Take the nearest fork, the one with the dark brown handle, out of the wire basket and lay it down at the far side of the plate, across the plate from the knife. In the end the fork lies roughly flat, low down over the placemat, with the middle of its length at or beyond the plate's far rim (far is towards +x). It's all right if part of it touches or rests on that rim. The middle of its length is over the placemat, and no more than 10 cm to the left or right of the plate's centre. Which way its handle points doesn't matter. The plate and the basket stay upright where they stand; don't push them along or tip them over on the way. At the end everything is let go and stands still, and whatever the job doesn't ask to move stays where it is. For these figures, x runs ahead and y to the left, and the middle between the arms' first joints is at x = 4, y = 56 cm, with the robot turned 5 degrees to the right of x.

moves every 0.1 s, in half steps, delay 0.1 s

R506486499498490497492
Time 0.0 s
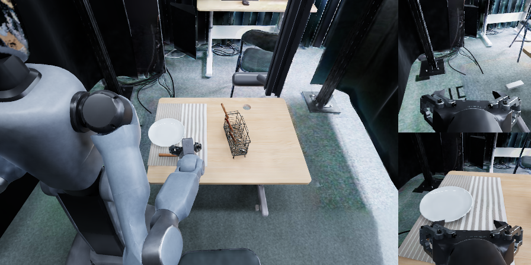C551 R479732423484559579599503517103e472652283 L346734468516561578597504477104e322680319

R511470498496482493492
R525450499496472489486
R527442498496466489491
R543440498495464487486
R545444497494464485491
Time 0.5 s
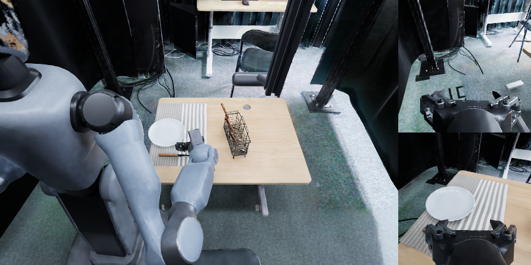C551 R484723423472563572593498538088e485645286 L346734468516561578597504477104e322680319

R554448497494464485486
R554450494492464486490
R563454493492466486486
R564456495494464485491
R570460494494464485486
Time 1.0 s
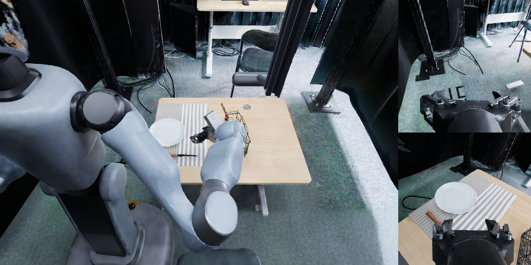C551 R496709421458571556574491567069e505633295 L346734468516561578597504477104e322680319

R573462494494466485490
R575466493494466485486
R573470494492466486491
R576474495492466486486
R576476495494466485490
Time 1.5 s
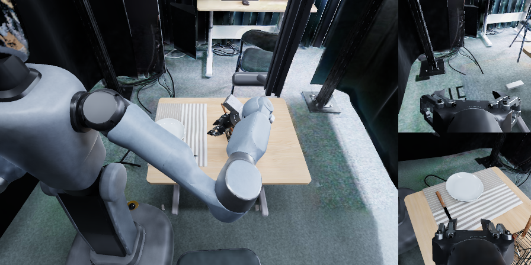C551 R512700419452580536547489588050e518623309 L346734468516561578597504477104e322680319

R576480495494466485494e542446568
R568484497495468487500e537444567
R544494495495480491500
R537498492494484494500
R535498493494482494500
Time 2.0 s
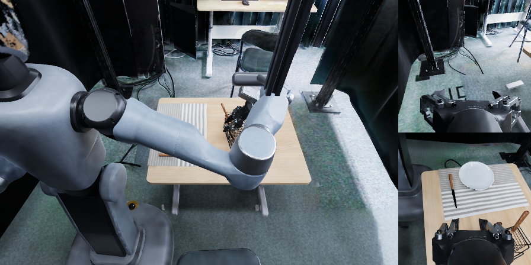C551 R527696418453586520521489597042e527613323 L346734468516561578597504477104e322680319

R534498499496482493500
R526500497497486495500
R515500498498494497500e506480518
R512502497498494497500e505480516
R514502496498490497500
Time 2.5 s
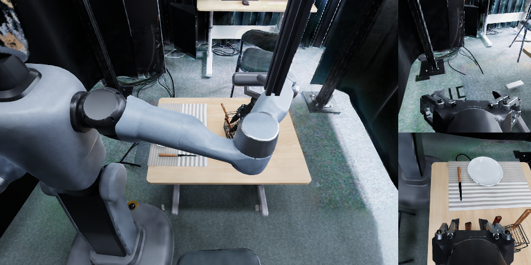C551 R533696417455588512508491599042e529609330 L346734468516561578597504477104e322680319

R515500498498490497500
R516500500498492497500
R517502497498490497500
R514502496498492497500
R507502496
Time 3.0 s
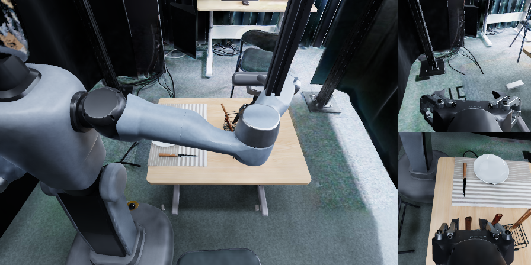C551 R536696417456590507500492600042e530607334 L346734468516561578597504477104e322680319

R502502496
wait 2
R501522502
R500542504
R501556502498498501500
R501554502
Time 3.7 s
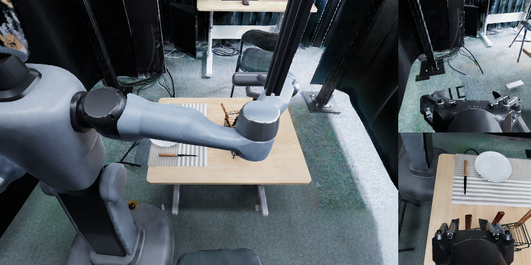C551 R537701418457590506498492600042e531606337 L346734468516561578597504477104e322680319

R501548502
R501534502
R503528501
R501524502
R501520502
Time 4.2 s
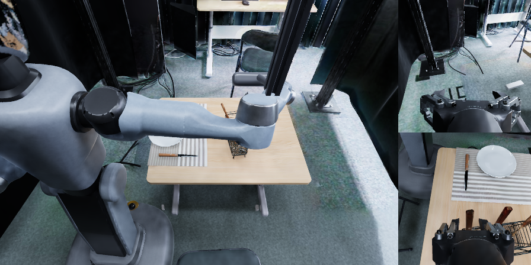C551 R537711419457590505498493600042e532604343 L346734468516561578597504477104e322680319

R501516502
R499514503
R498514501
R498516501
R501514502
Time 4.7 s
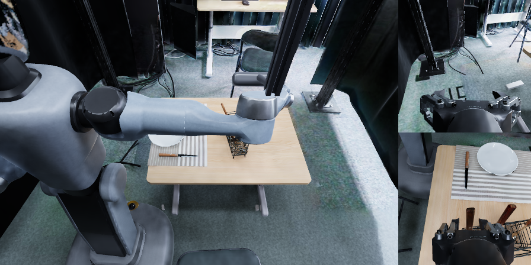C551 R537715419457590505498493600042e532604346 L346734468516561578597504477104e322680319

R501508502500500500460
R501502502500500500460
R498500501500500500469
R498500501500500500484
R498500501500500500484
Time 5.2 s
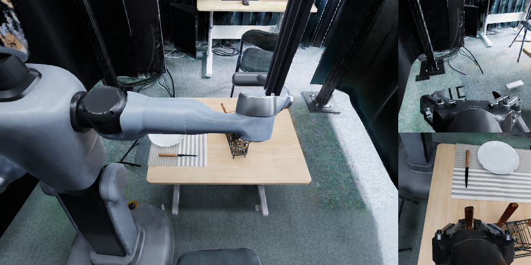C551 R537716419457590505497493600018e532603347 L346734468516561578597504477104e322680319

R498500501500500500484
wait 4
R497488506
R492478514499500503490
R483454519
R479440519
R463426512506500494490
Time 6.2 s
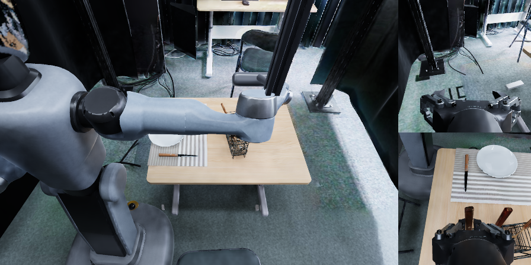C551 R535711420456590504498495600018e532604345 L346734468516561578597504477104e322680319

R451422503505498485490
R440428500508498479490
R437438502512496472490
R448458498509496476490
R458470499507496480490
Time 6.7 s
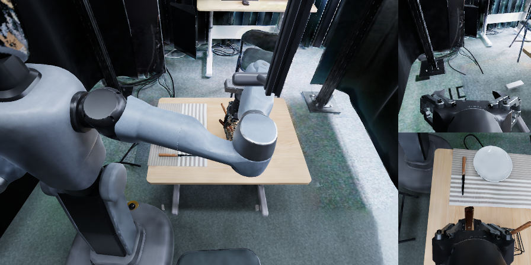C551 R525695420473596508497491600018e529609328 L346734468516561578597504477104e322680319

R479484500503498489490
R488492500e500492496
hold
hold
hold
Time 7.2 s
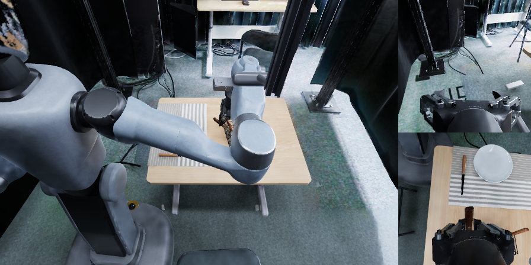C551 R521693420479597510495489599018e527610324 L346734468516561578597504477104e322680319

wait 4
R475500494
R452502489500500496490
R435510496498498492490
R429514509498498492490
R433518512498498492490
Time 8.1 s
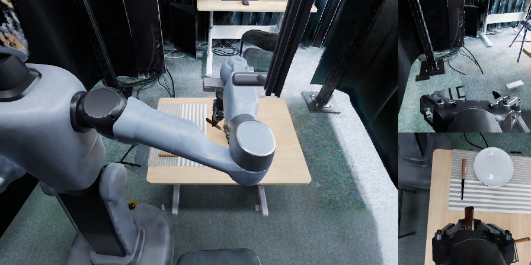C551 R512693420483598510496490599018e527610324 L346734468516561578597504477104e322680319

R439524519498498489490
R440528528498498489490
R439530531497496490490
R447532533496496489490
R450534538497498488490
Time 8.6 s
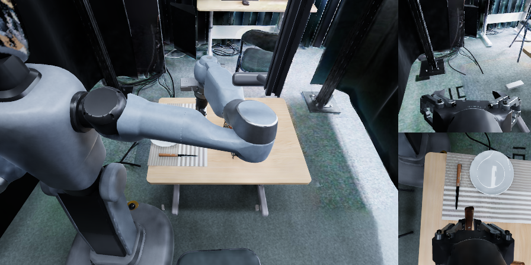C551 R497699427491599508495491599018e531605338 L346734468516561578597504477104e322680319

R453534539497498488490
R456536540497486488490
R458536543497476488490
R471530533497482490490
R472530535499478491490
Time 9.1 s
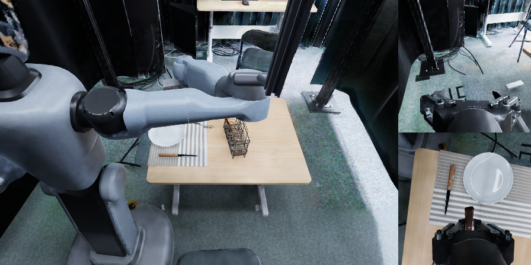C551 R485707438501600507483494598018e531601363 L346734468516561578597504477104e322680319

R470534543500470488490e482504585
R479524528499480491490
R480524530499482491490
R478530541500476488490
R475526536499480491490
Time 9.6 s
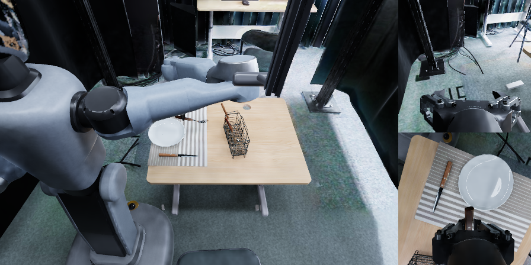C551 R478713447507599508463496593018e527601380 L346734468516561578597504477104e322680319

R481528534501490490490
R478534545504494486490
R469540550504492486490
R472540551504496486490
R475540552503500485490
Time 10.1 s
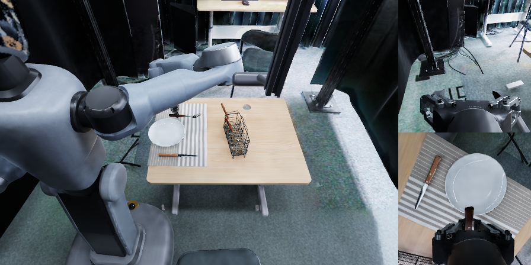C551 R470721458516598511453498588018e517603400 L346734468516561578597504477104e322680319

R473540553503500485490
R477540553504500484490
R480542553503502482490
R479542552503502482490
R478542554505502481490
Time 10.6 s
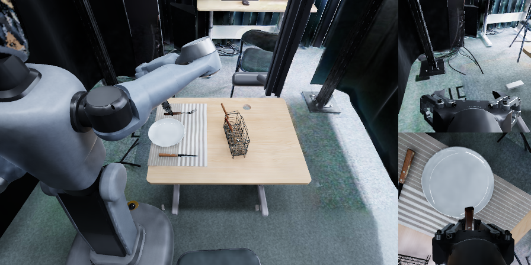C551 R462731472529595514453501588018e501610418 L346734468516561578597504477104e322680319

R482544552506502478490e405524563
R482544552505500476490e397526558
R486542555506500475490
R492538546505502476490
R493534536504502479490
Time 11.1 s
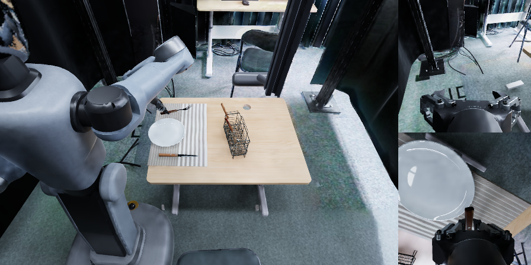C551 R455741484546587518453506588018e478617431 L346734468516561578597504477104e322680319

R499524531504502484490
R501522522504502491490
R505518516503502494490
R503516512
R500514512
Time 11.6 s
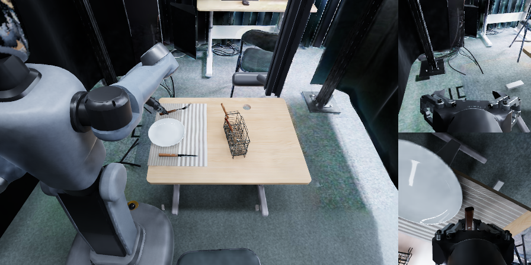C551 R453747490554582520455508589018e465625434 L346734468516561578597504477104e322680319

R503512510501500497490
R503512510
R501512509501500497490
R502512511
R502508508
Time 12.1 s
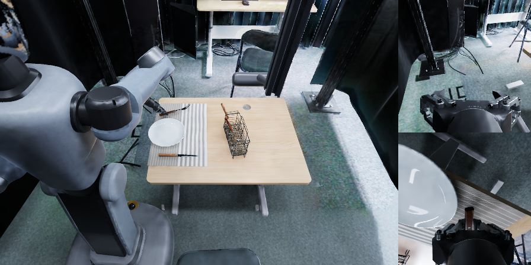C551 R452751492555581520455508589018e461628434 L346734468516561578597504477104e322680319

R505502504
R505498501
R504498502
R504500502
R506498503
R504498502
hold
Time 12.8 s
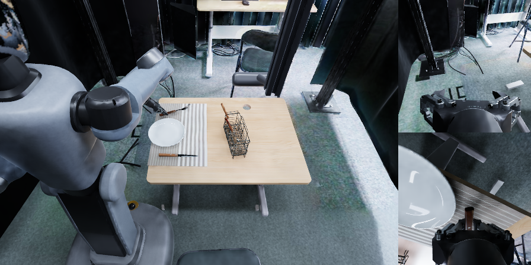C551 R452751492555581520455508589018e460629434 L346734468516561578597504477104e322680319

hold
hold
R500500500501500497516
R500500500501500497516
R499500498500500500514
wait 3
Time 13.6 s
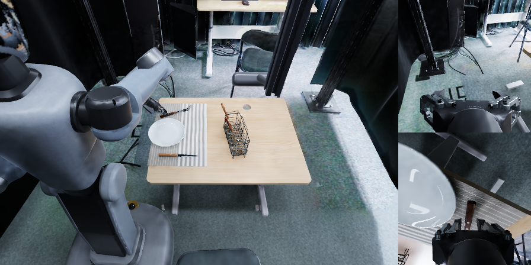C551 R453751492556580521455509589032e461629434 L346734468516561578597504477104e322680319

hold
R492480498499500503500
R485458495499500505500
R485428497495500512500
R484416496494500517500
R490422499494500517500
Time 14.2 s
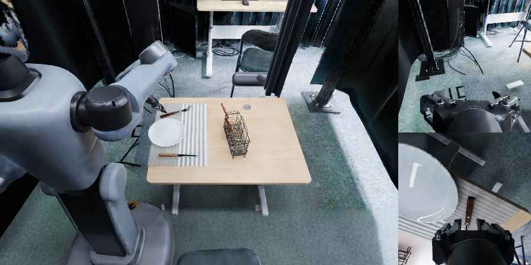C551 R450742491551584519455508589032e465622435 L346734468516561578597504477104e322680319

R491436496495500515500
R495466496498500508500
R497488499
R500502496
hold
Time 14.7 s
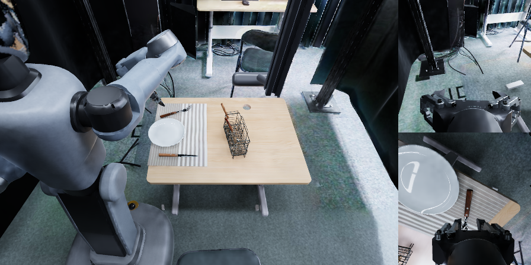C551 R449731491544588517454506589032e473613434 L346734468516561578597504477104e322680319

hold
hold
hold
hold
hold
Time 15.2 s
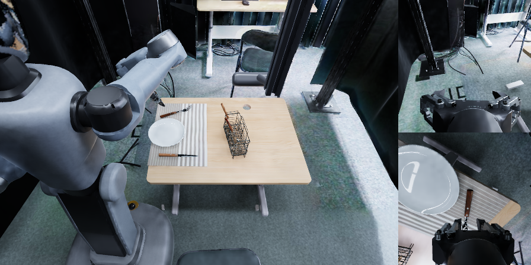C551 R449731491544588517454506589032e473613434 L346734468516561578597504477104e322680319

hold
hold
hold
hold
hold
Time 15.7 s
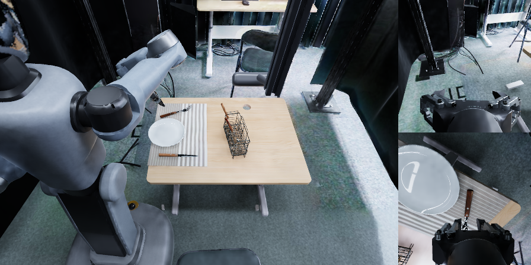C551 R449731491544588517454506589032e473613434 L346734468516561578597504477104e322680319

hold
hold
hold
hold
hold
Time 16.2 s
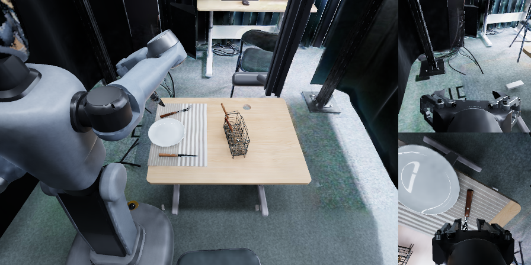C551 R449731491544588517454506589032e473613434 L346734468516561578597504477104e322680319

done
